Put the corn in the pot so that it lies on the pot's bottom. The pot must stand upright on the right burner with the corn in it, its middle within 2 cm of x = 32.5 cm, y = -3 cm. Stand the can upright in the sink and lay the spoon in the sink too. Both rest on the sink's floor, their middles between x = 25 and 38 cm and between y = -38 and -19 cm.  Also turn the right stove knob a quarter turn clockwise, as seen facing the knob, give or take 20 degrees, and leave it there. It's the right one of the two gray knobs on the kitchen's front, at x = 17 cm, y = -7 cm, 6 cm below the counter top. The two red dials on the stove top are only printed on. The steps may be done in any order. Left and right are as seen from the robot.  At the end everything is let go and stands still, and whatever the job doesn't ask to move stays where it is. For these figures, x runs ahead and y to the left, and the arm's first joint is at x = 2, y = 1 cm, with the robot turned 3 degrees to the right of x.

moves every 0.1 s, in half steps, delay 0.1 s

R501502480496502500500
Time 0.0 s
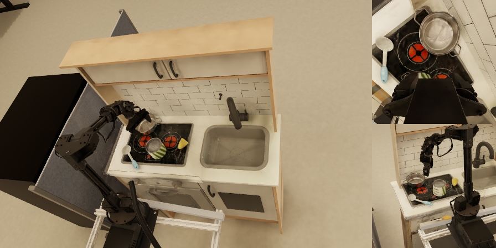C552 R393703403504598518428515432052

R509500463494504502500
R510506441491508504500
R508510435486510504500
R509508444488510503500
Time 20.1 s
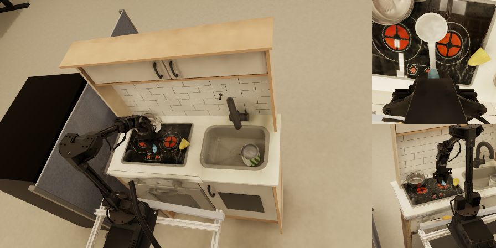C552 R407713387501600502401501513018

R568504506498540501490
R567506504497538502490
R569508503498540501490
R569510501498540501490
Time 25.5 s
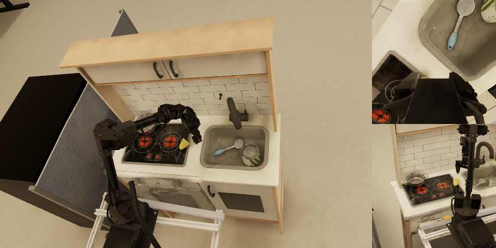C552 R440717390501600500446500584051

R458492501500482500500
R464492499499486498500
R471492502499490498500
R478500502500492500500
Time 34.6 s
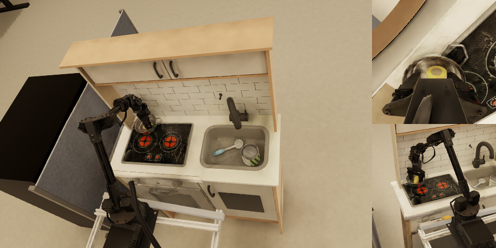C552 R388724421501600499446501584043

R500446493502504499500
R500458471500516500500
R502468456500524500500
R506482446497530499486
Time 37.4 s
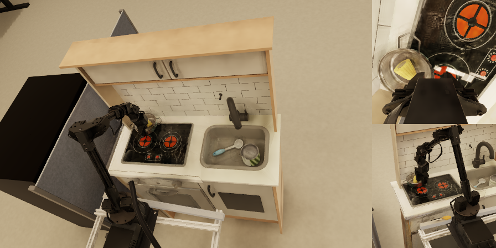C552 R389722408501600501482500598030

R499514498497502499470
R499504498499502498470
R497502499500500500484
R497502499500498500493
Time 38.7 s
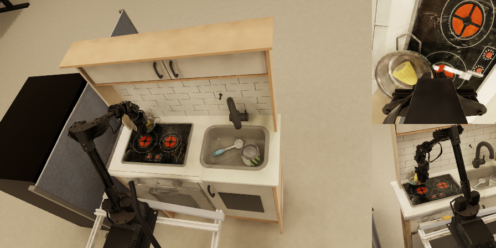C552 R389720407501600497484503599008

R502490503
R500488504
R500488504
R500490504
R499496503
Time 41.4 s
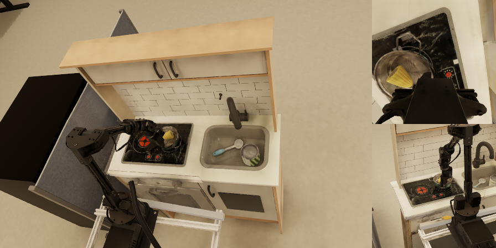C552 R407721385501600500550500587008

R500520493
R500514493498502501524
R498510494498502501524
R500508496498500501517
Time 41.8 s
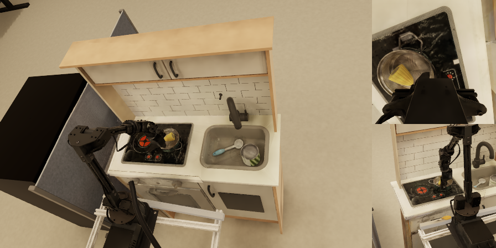C552 R407723385501600500550500586021

R501508494
R501508494
R500506496
R498506497
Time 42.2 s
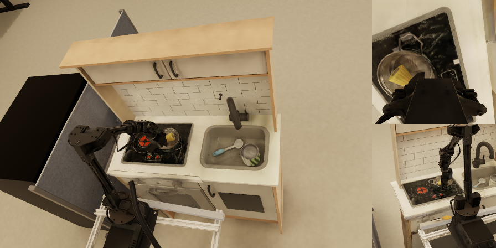C552 R407723385501600499551500586030

hold
hold
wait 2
R504478514
R508456531
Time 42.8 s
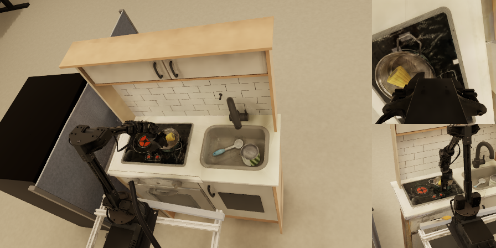C552 R407724385500600498551501586030

R507448515503508501500
R505448497506514501500
R504458466504524507500
R507468448506534510500
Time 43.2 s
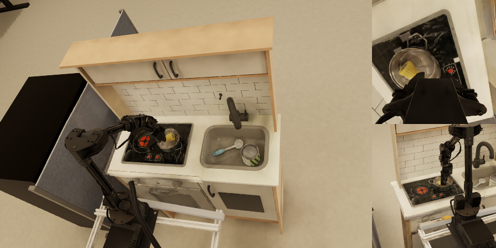C552 R408716386498600500556501583030

R509480437502538511500
R511484443504540509500
R510488446503540512509
R510492446503540512509
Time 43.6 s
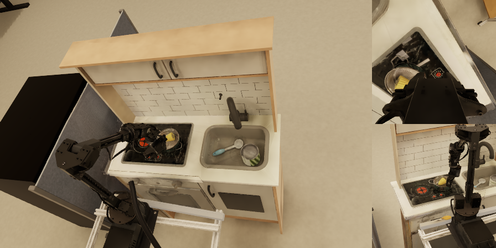C552 R409713374491599503575505566032

R508496445502540511505
R502496444501538509500
R498494444500540504500
R491494446501542502500
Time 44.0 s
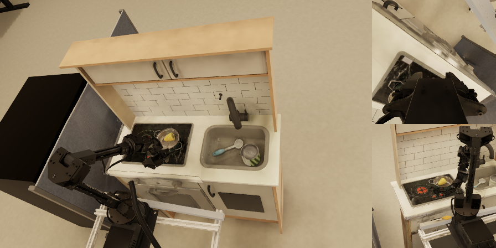C552 R409713363485599507590511543038

R489496450503540501500
R487498451501540502500
R491510456501538502500
R496522460503536501500
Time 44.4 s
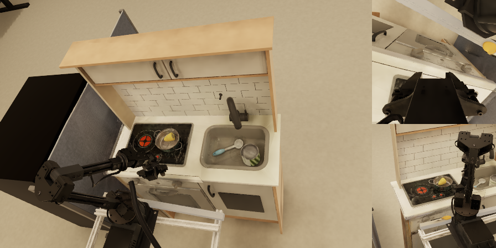C552 R406713352484598511598514516038

R502538470504528502514
R508546483503520505514
R515548490502514506508
R516546495500508507500
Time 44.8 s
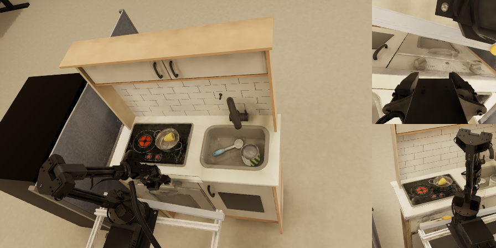C552 R408722348487597518599514498051

R522544500499506506500
R525544505500504504500
R524544508503504501500
R519542507502504499500
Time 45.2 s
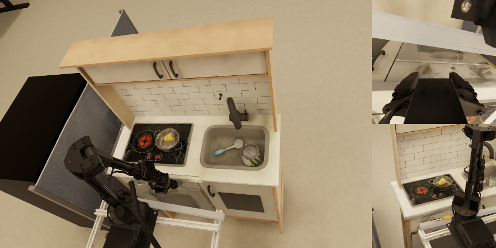C552 R411730348484597520599517496051

R511528502
R505522504502502499500
R507520507505504492500
R504514502
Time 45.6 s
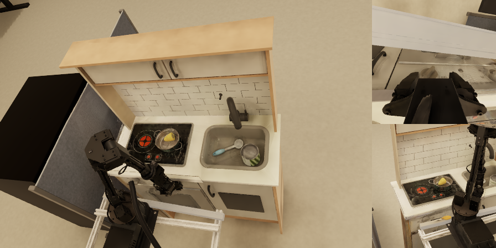C552 R413735349487597522599515493051

R498508501501502497500
R498508504503502493500
R496506505503502491500
R488504503502502492500
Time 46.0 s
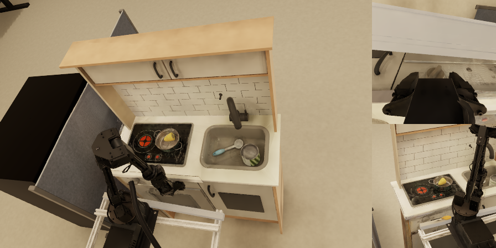C552 R415737350494597525599509489051

R489502505501504490500
R490500506502504489500
R493496512507504486500
R493496512507504481500
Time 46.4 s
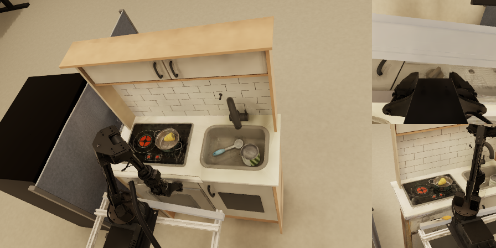C552 R414738350504597525599500484051

R496500512505504485500
R496504512505500490500
R498502511503498493500
R496502505
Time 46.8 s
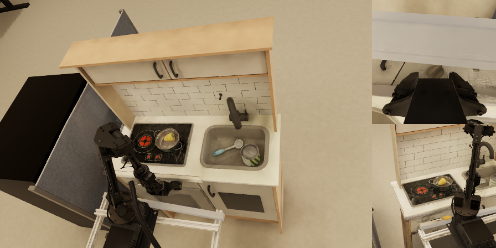C552 R413738352514595527597492479051

R499500506
hold
R502498503
hold
R506510510
R508520516502498499500
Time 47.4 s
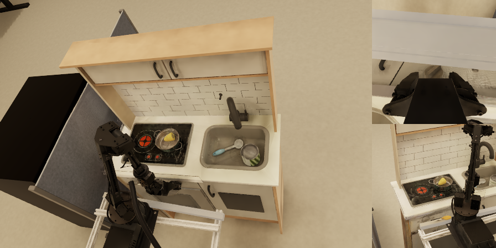C552 R413738352514595527598492480051

R506516513
R506514510
R509516511
R509516511
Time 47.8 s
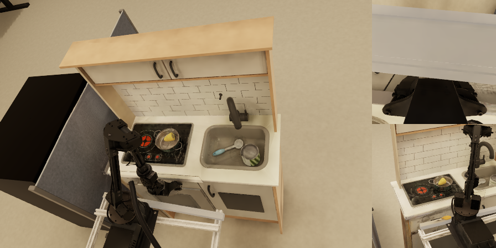C552 R413742353513596527598492481051

R506516510
R505510508503498498500
R506510510
R506512510
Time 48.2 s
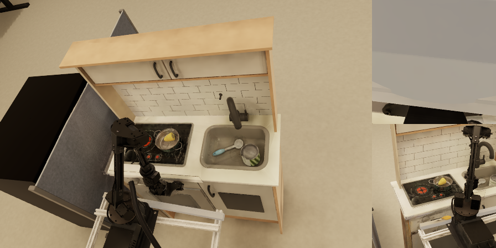C552 R413744354513595527598492481051

R508512509
R507506507502500499460
R506502506502500499460
R503500505502498499462
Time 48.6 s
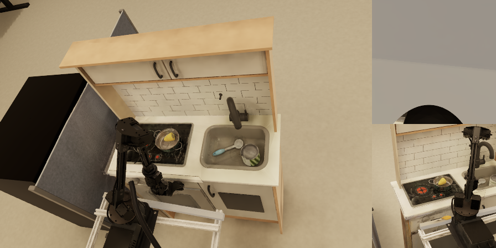C552 R414746355514595527598492479039

R503500505502500499462
R503500505502498499462
R503500505
R503500505
R502500503
R502500503
R502500503
hold
R499498498502500506490
R497498492503500512490
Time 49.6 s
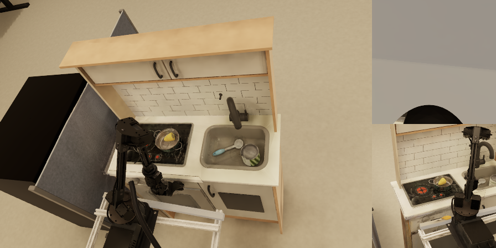C552 R414746355513595527598493479039

R500498493505500518490
R500498496503500524490
R501498497503502524490
R500498496503500524490
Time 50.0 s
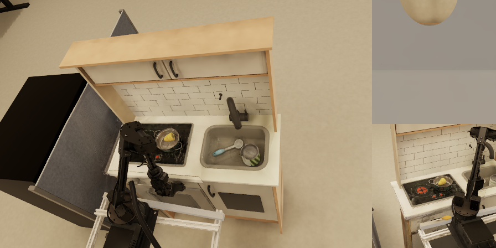C552 R414746355497595532597510480039

R500498496503498524490
R500498496503500524490
R499498498505500526490
R498500497505500526490
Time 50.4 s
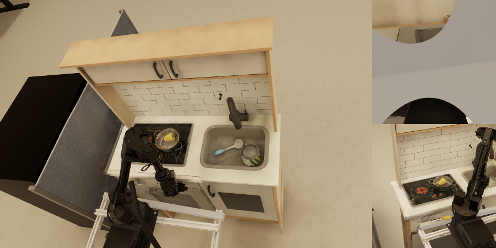C552 R414746355478591534593530480039

R499498498508500531490
R497498499508500535490
R499498498508500535490
R499498498509502537490
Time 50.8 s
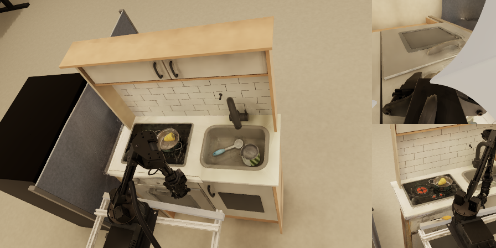C552 R413746355460583538585549482039

R500498500509502537490
R500498500509500537490
R498498501510500538490
R498496501510502538490
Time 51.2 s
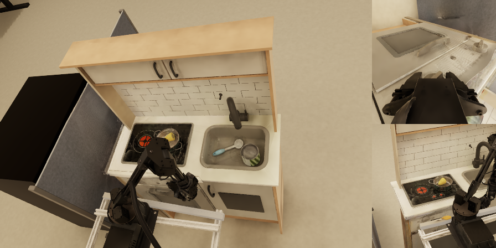C552 R413745355439567542568572485039

R498496501508502538490
R500498500508500538490
R498498501510500538490
R498496501510502538490
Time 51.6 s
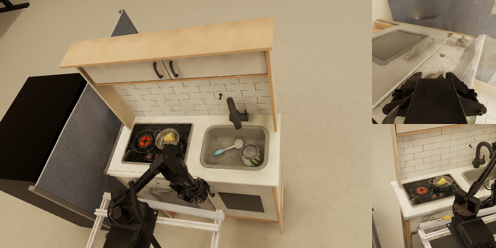C552 R412745355422542546542590491039

R501496502509502537490
R501496502509502537490
R501498502509502532490
R501498502507502526490
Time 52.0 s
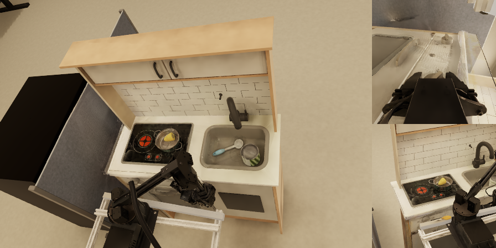C552 R412744355414520547520598495039

R501498502504502514514
R501498502502502503514
R501498502502502499511
hold
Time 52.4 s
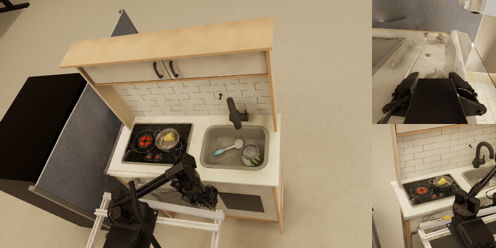C552 R412744355413512548512599498050

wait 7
R506498494498496494500
R511496488495494489500
R517496482493490481500
R520494480491486475500
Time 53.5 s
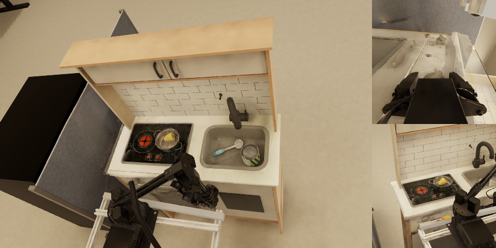C552 R413744354412515545516599498050

R515494486494492483500
R513496487494494487500
R511498484493492485500
R513498487493492485500
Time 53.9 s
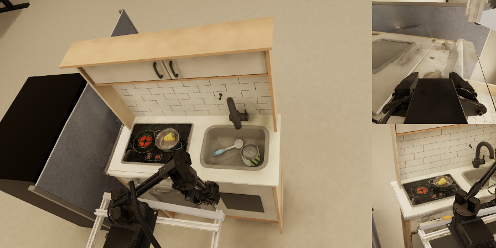C552 R416743351411528537529596497051

R511496488492492488500
R511498488494494487500
R510498486494492487500
R509498487494492490500
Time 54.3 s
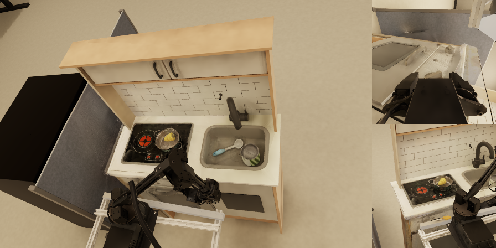C552 R418742349412535532535593495051

R506498494496496493500
hold
hold
hold
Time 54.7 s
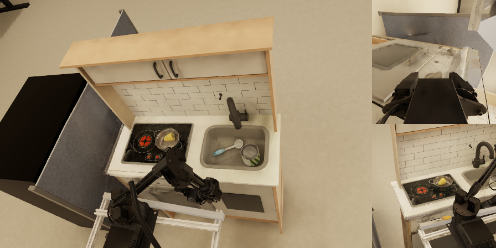C552 R419741348412538529538592495051

hold
hold
hold
hold
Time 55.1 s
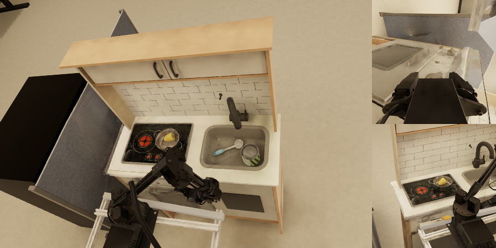C552 R419741348412539529539592494051

hold
hold
hold
hold
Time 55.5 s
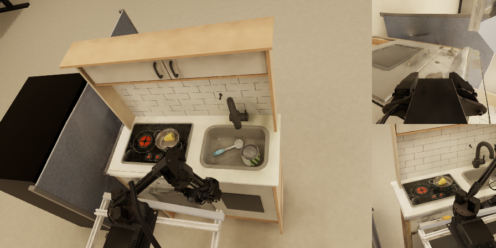C552 R419742348413539529539592494051

hold
hold
hold
hold
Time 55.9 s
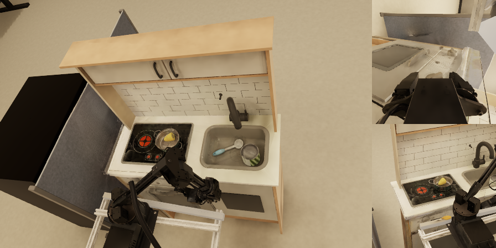C552 R419742348413539529539592494051

hold
hold
hold
hold
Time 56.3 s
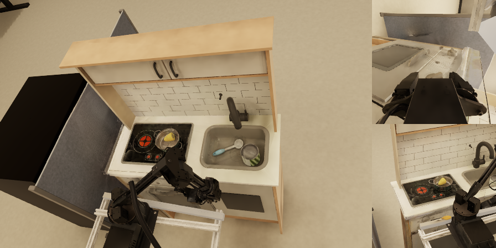C552 R419742348413539529539592494051

done
